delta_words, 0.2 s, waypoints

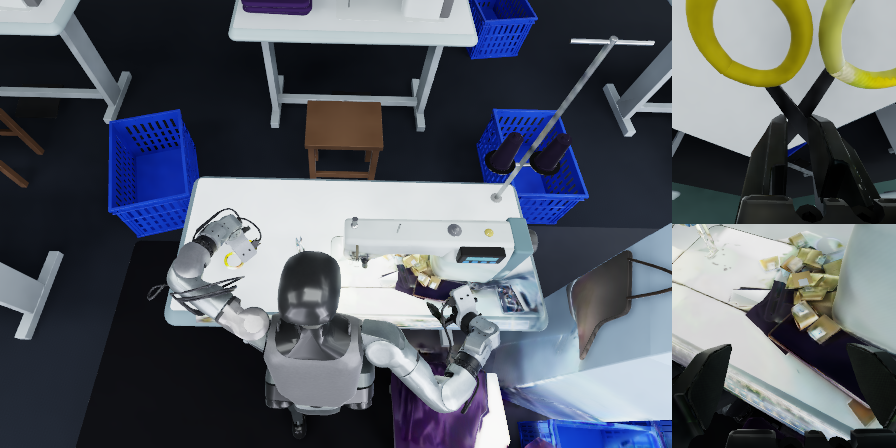R 321 1036 318, -39 59 71, 90 7 44, 82. L -295 1029 495, -22 95 24, -73 0 -68, 14. Camera 1148, 2 88 47, 100 -2 0

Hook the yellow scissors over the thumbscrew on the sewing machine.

R right 0 L right 19 up 26 near 3 tipnear 1 cw 12 close 14
